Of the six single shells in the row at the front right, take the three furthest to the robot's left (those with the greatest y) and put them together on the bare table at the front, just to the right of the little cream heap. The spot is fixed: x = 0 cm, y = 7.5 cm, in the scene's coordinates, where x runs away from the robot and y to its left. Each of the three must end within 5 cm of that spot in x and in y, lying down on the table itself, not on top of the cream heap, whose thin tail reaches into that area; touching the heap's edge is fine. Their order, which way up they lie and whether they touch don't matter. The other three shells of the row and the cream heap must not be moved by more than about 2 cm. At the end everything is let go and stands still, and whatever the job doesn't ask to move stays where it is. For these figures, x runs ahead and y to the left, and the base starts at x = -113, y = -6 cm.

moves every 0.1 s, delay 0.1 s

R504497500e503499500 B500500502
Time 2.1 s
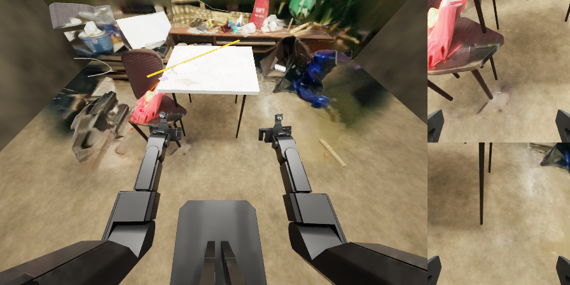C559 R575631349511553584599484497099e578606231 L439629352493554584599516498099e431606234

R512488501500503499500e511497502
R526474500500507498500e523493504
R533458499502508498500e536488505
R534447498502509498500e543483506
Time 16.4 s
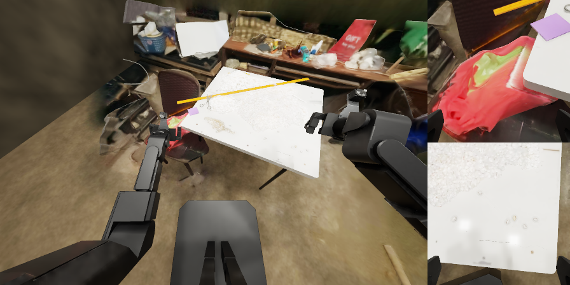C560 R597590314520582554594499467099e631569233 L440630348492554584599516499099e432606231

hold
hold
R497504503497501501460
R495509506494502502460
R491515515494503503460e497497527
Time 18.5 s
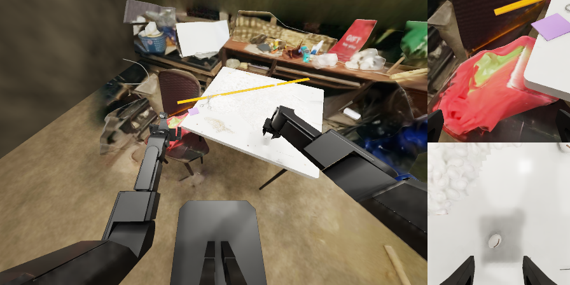C560 R574641340500600500588500452041e603577274 L440630348492554584599516499099e432606231

R500498503
hold
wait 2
R500505501
R500511502
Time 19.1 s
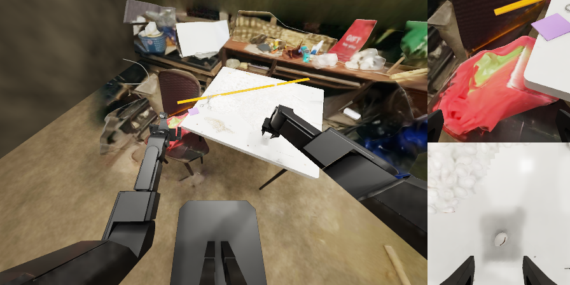C560 R574641341501600501588500453041e602577275 L440630348492554584599516499099e432606231

R499514500
R494514499
R493511499e495500504
R495509498e498498503
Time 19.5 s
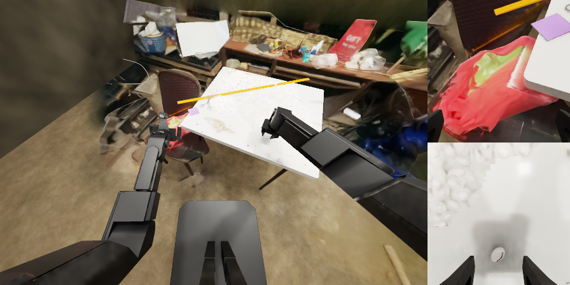C560 R573646341499600501588501452041e601577276 L440630348492554584599516499099e432606231

R501507498
R502505502
R502505501
R500505501
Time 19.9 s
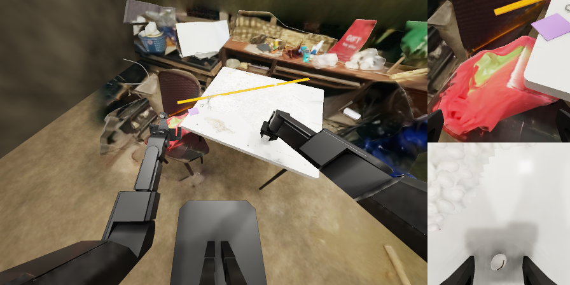C560 R574648341501600500588499452041e601577276 L440630348492554584599516499099e432606231

R499503501
R498502500
R498502500
R498502500
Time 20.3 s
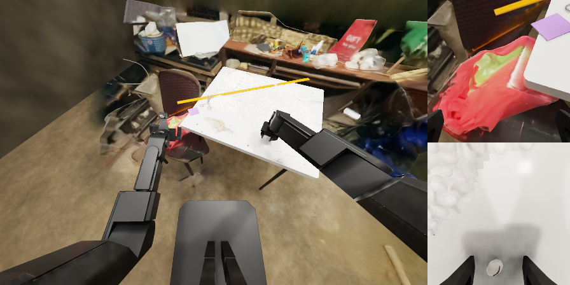C560 R575649341501600500588499453041e601577276 L440630348492554584599516499099e432606231

R498502500
R498502500
R498502500
R498501500
R498502500
R498502500
R498501500500500501460
R498500500500500501460
R498500499500501501475
R498501499500501501489
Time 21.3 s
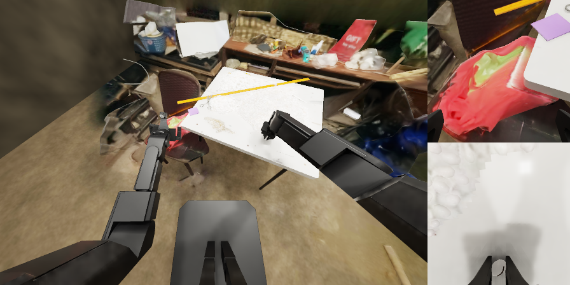C560 R575649341501600500588499453011e601577276 L440630348492554584599516499099e432606231

R498500500500500501489
R498499501500500501489
R498494500
R498489500
R496478502502499500490
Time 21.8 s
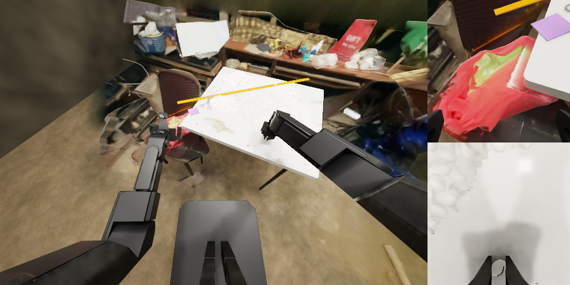C560 R574648340501600499588499452011e601577276 L440630348492554584599516499099e432606231

R496468505503498499490
R483470514505496498490
R466477520506496498490e486487523
R446488522504495499490e468492530
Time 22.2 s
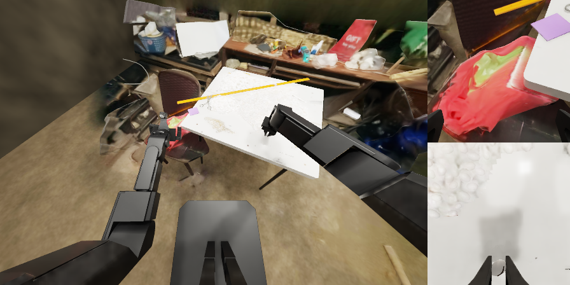C560 R572640342503600501588498452011e601574279 L440630348492554584599516499099e432606231

R432494523503493500490
R433499524503495499490
R441502521503497498490
R455507519503498498490
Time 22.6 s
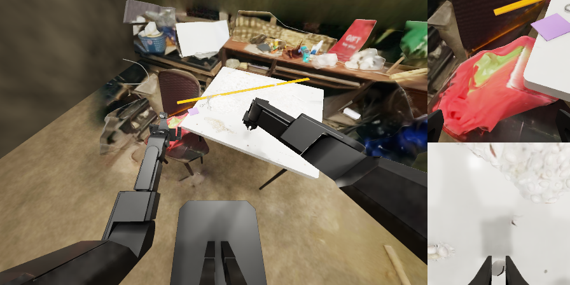C560 R547637351502600506591501458011e585573289 L440630348492554584599516499099e432606231

R462513516502498498490
R481520508501499498490
R492523503501500499490
R500520500
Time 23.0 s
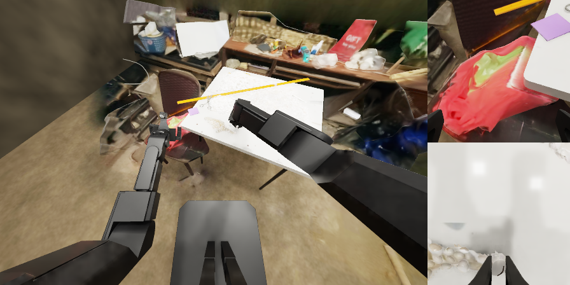C560 R534642357504599512593501462011e570573294 L439630348492554584599516499099e432606231

R502519495
R496514494
R494509495
R494505497
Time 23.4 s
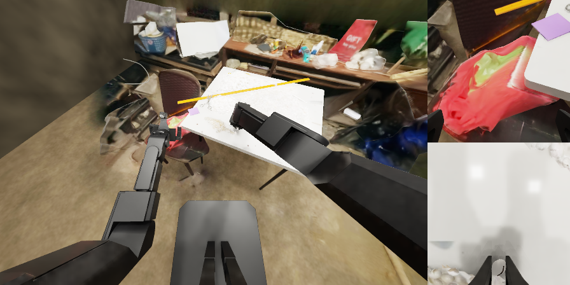C560 R536647358506599512592499461011e568574293 L440630348492554584599516499099e432606231

R494504496
R494503496
R494503497
R494503497
R494503496
R493502496
R493503496
R493502497
R493502497
R494502497
R493502497
R493502497
R493502497
R494502497
R494502497
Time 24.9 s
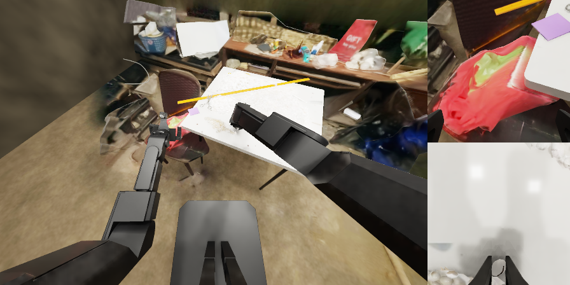C560 R536647358506599512592499461011e568575293 L440630348492554584599516499099e432606231

R495503496
R496503497
R496503497
R496502497
R496502497
R496502497
R496502497
R496502497
R496502497
R497501499
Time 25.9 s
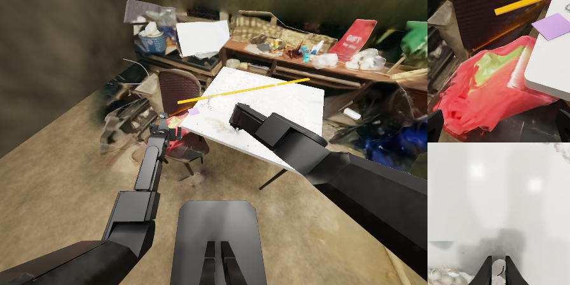C560 R535648357505599511592500461011e568575293 L440630348492554584599516499099e432606231

hold
hold
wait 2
R500500500500499500514
R500499500500500499513
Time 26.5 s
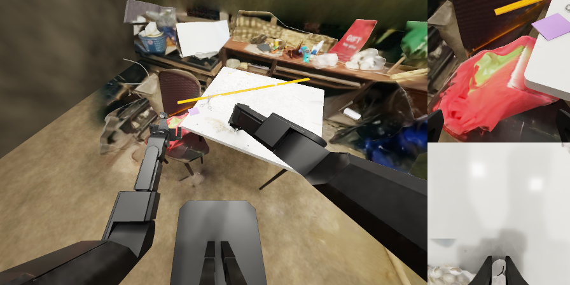C560 R534648357505599511592500461012e567575293 L440630348492554584599516499099e432606231

R501496500500500499511
R500492500
R503481502501497499500
R506472503501495499500
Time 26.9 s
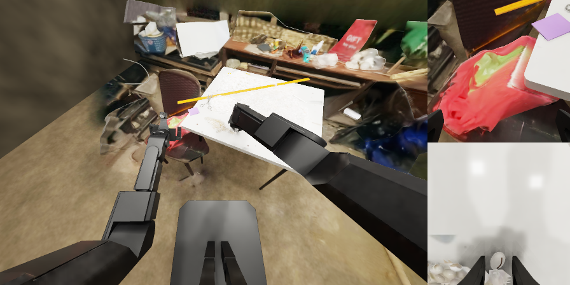C560 R532647355503600508592501461023e570574293 L440630348492554584599516499099e432606231

R529472506502493498515
R548473509503491498515
R566482506502490497508
R571491502501488497500
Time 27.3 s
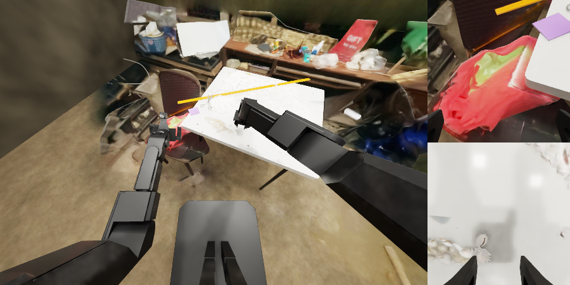C560 R542640355501600507596501471037e580572292 L440630348492554584599516499099e432606231

R571496499499488498500
R570497496498488498500
R571497497498488497500
R572499496498488498500
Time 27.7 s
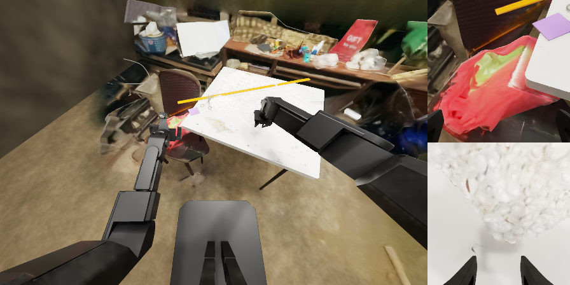C560 R569639355499600506600501494037e600566286 L440630348492554584599516499099e432606231

R568499497498490497500
R567498498498492496500
R552499500498492497500
R544500500498493497500
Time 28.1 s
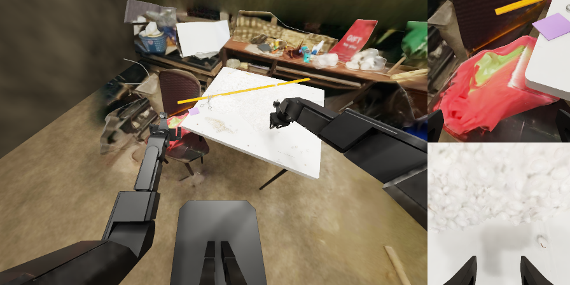C560 R589639353498600502599501512037e609561283 L440630348492554584599516499099e432606231

R530503499498494497500
R524504499498495497500
R517501500499497497500
R513498502
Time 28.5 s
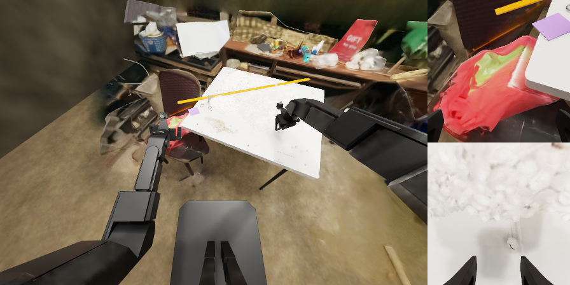C560 R595642352499600499598501520037e610559284 L440630348492554584599516499099e432606231

R508496502
R508496502
R508496502
R508496502
R508496502
R508497502
R505497501
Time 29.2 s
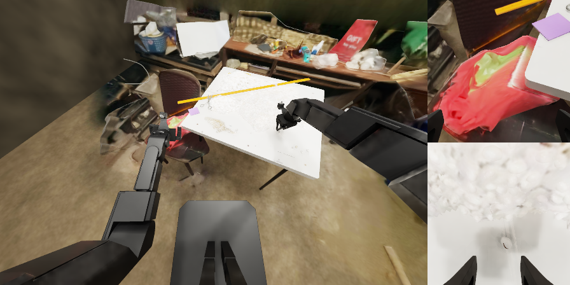C560 R596641353499600500598501521037e610558284 L440630348492554584599516499099e432606231

R504499500
R504499499
R504499499
R504499499
R504499499
R504499499
R504499500
R504499500
R503499500
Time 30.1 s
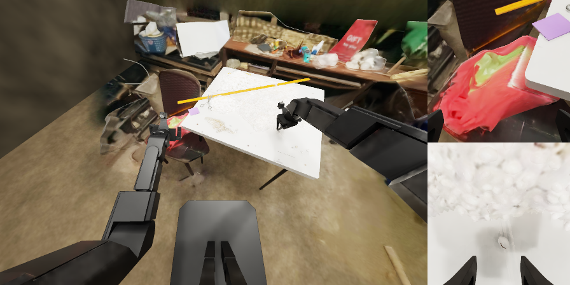C560 R596641353500600500598500520037e610558284 L440630348492554584599516499099e432606231

R502499500
R502499500
R503499500
R503499500
R503499500
R502499500
R502499500
R502499500
R502499500
R502499500
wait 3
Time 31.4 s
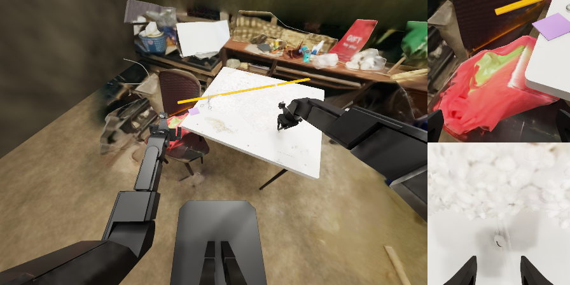C560 R597641353500600500598500520037e611558284 L440630348492554584599516499099e432606231

hold
R498505501
R497511501
R496515500
R492515500
R489514500
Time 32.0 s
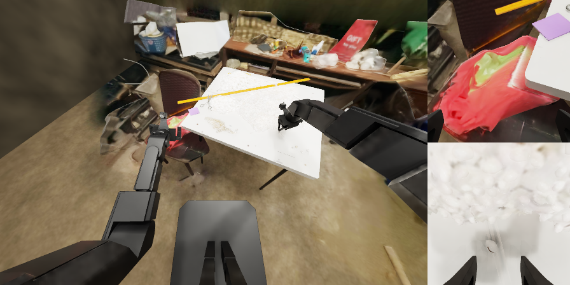C560 R598644353501600501598499520037e609558285 L440630348492554584599516499099e432606231

R491511499
R494510498
R494511498
R494511498
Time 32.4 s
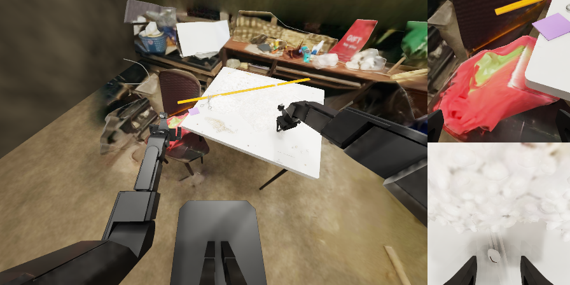C560 R598646354501600501598499520037e608559286 L440630348492554584599516499099e432606231

R493511498
R495508498
R495507498
R494505498
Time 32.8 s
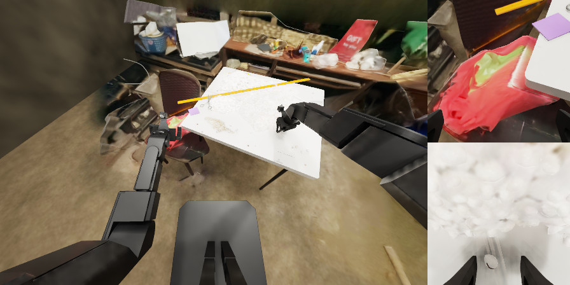C560 R599648353501600500598499520037e607560286 L440630348492554584599516499099e432606231

R493505498
R492504499
R492504499
R492504499
R492504499
R492504499
R493504499
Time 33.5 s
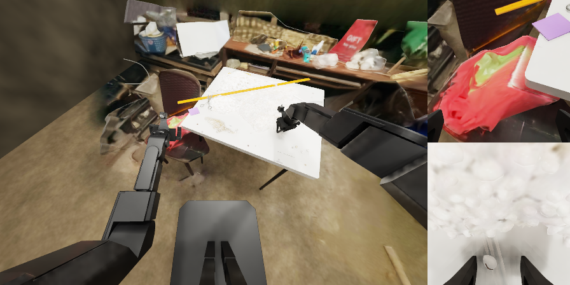C560 R598648353501600500598499520037e606560286 L440630348492554584599516499099e432606231

R496503499
hold
hold
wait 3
R499500500500500500463
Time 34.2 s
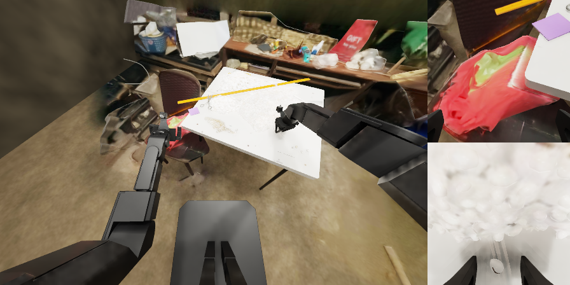C560 R597649354501600500598499520037e606560287 L440630348492554584599516499099e432606231

R499500499500500500463
R499500499500500500478
R499500499500500500491
R500500499500500500491
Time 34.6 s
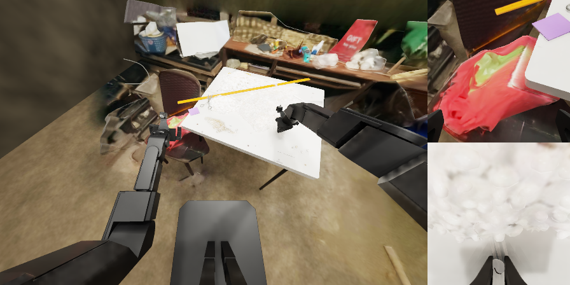C560 R597649354501600500598499520010e606560287 L440630348492554584599516499099e432606231

R500500499500500500491
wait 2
R500495499
R500489499
R497478500
R501469500502501501491
R484471504504502502491
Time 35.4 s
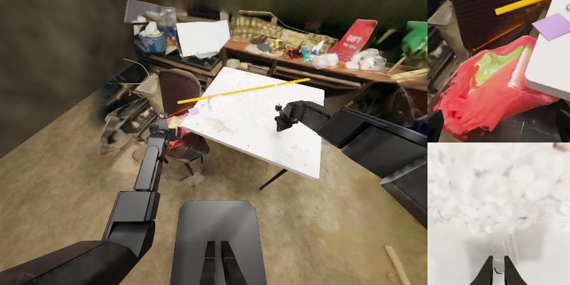C560 R596643353502600499598498520010e607559286 L440630348492554584599516499099e432606231

R464477506504502502491
R440487506504500504491
R427495507504499504491
R424499505503498504491
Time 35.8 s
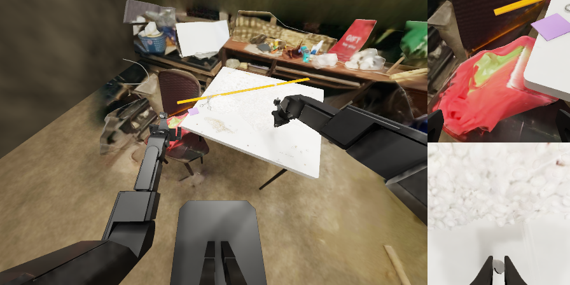C560 R584637355503600504599497514010e607559285 L440630348492554584599516499099e432606231

R427498505503499503491
R434498505503500502491
R434500503503500502491
R443506503503500501491
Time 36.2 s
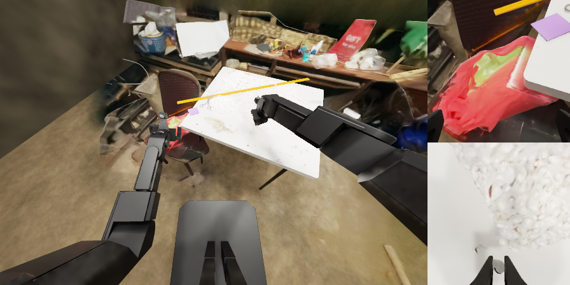C560 R558637358501600508599499511010e595565291 L440630348492554584599516499099e432606231

R451512502502500502491
R476521499
R496528497500502499491
R507525496499503499491
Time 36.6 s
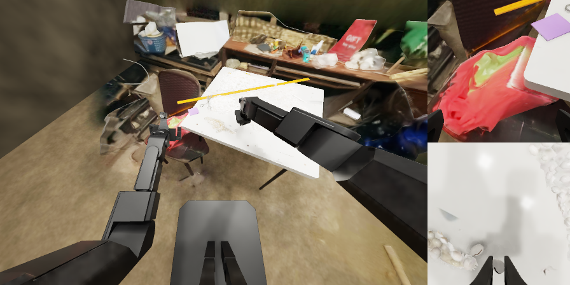C560 R540643360498599513599501512010e582569294 L439630348492554584599516499099e432606231

R508519496
R501510498
R498506498
R499504498
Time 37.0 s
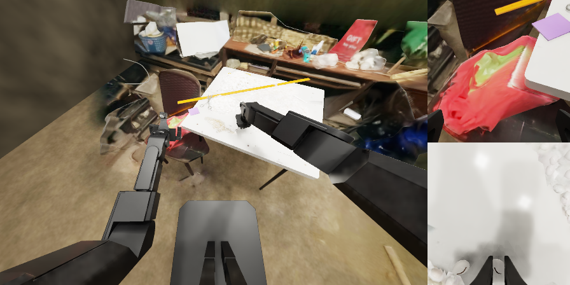C560 R542647360499599512599499510010e581570293 L440630348492554584599516499099e432606231

R500503498
R500503498
R499502498
R499502498
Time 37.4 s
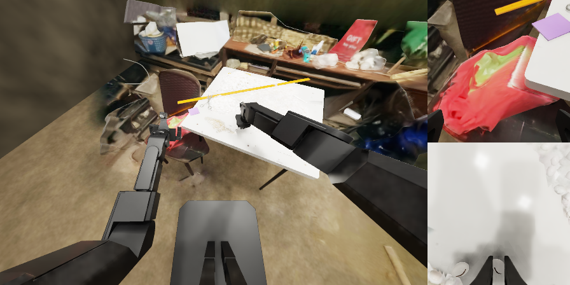C560 R542648360500599512599499510010e580570293 L440630348492554584599516499099e432606231

R498502498
R498502498
R499502498
R499502498
R499502498
R499502498
R499502498
R499501498
R500501498
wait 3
R500500499500500500514
R500500499500500500513
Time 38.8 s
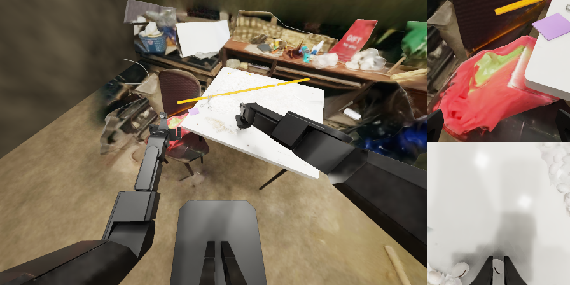C560 R542648359500599512599499510011e580570293 L440630348492554584599516499099e432606231

R500496500500500500511
R500492500
R501481500501502500500
R502472501501504501500
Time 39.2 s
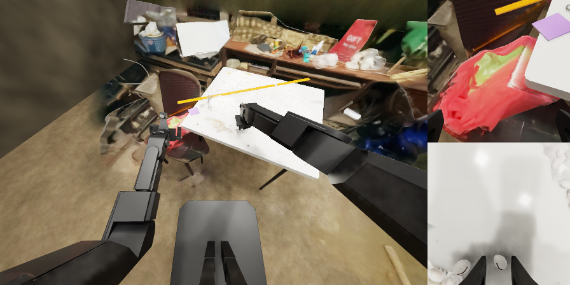C560 R541647358500599511600499509021e581570293 L440630348492554584599516499099e432606231

R521471497502509501517
R538473491502514500517
R552483483501517501509
R557495475501518501500
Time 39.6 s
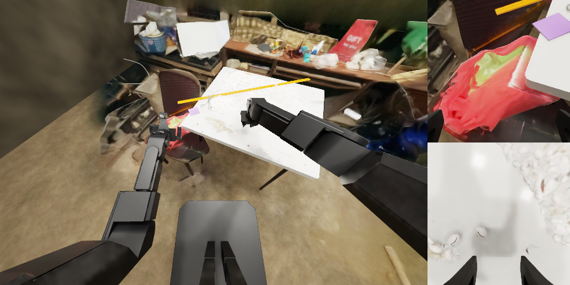C560 R552638354502599511599500489038e592570288 L440630348492554584599516499099e432606231

R558500472500520501500
R557497473500521501500
R556494476500522501500
R557494476501523501500
